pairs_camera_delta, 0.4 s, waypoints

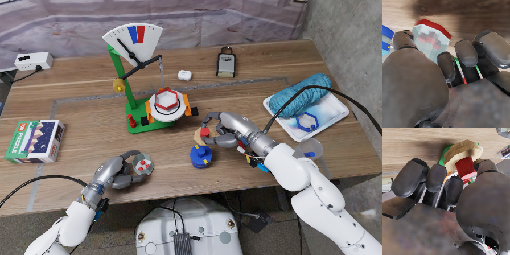R 39 17 693, -69 32 65, -7 87 -50, 25, tips -43 -147 235, -42 -182 236, -14 -136 142, 7 -136 145, 23 -142 130. L -177 140 798, 70 11 70, -35 -81 47, 59, tips -43 130 233, -43 205 234, -12 139 144, 10 141 147, 28 145 133. Camera 788, 0 -50 -86

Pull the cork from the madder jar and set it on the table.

R: position x=+33 y=-23 z=+47 rotation rx=-0.3 ry=+5.1 rz=+9.2 grip=-25 thumb thumb_x=+0 thumb_y=+0 thumb_z=+0 index index_x=+0 index_y=+0 index_z=+0 middle middle_x=+0 middle_y=+0 middle_z=+0 little little_x=+0 little_y=+0 little_z=+0 | L: position x=+0 y=-1 z=-1 rotation rx=-0.1 ry=+0.0 rz=+0.1 grip=-43 index index_x=+0 index_y=+0 index_z=+0 ring ring_x=+0 ring_y=+0 ring_z=+0
